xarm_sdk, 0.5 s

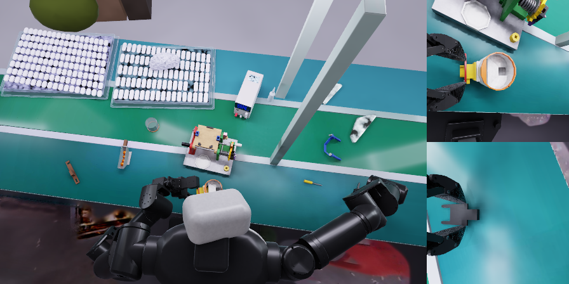R 293 -719 15, 15 -8 -98, 39 92 -1, 45. L 268 91 71, 7 -49 -87, -99 -12 -1, 43. Camera 49 -5 1389, 34 2 -94, 5 -100 0
right.set_servo_cartesian([292.9, -718.6, 14.5, -179.4, 9.9, 157.3])
right.set_gripper_position(415)
left.set_servo_cartesian([268.0, 91.0, 70.7, -179.0, -29.6, -83.4])
left.set_gripper_position(398)

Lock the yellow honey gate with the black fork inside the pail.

right.set_servo_cartesian([291.8, -718.4, 44.3, -179.5, 9.9, 156.9])
right.set_gripper_position(0)
left.set_servo_cartesian([268.0, 90.8, 70.7, -179.1, -29.5, -83.4])
left.set_gripper_position(404)
